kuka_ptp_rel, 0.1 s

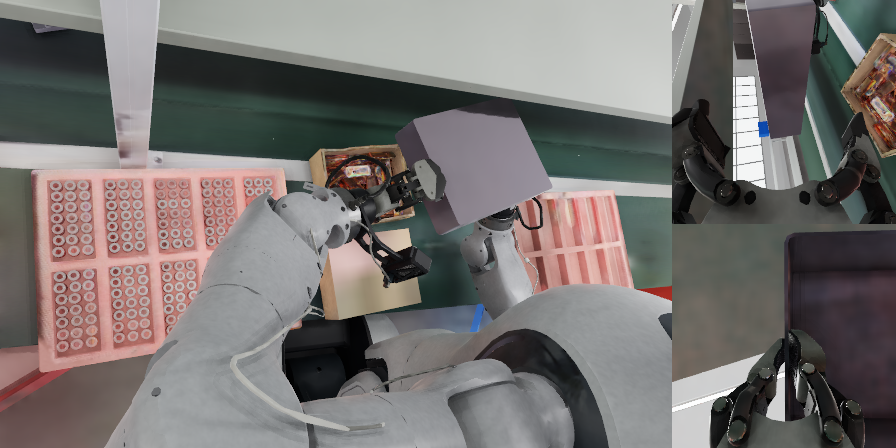R joints -98 -96 84 -92 78 12 58, 395 -113 282, 70 22 68, -30 95 -1, 3. L joints 108 18 -75 -127 104 31 28, 295 150 302, 28 -93 -22, -16 18 -97, 120. Camera 149 546 873, 15 -41 -90, -6 -91 41

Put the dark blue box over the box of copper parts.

R: GRIP(0.0)
L: PTP_REL {A1 5.05, A2 -1.62, A3 -5.97, A4 0.12, A5 0.40, A6 -1.95, A7 -0.57}
L: GRIP(97.0)
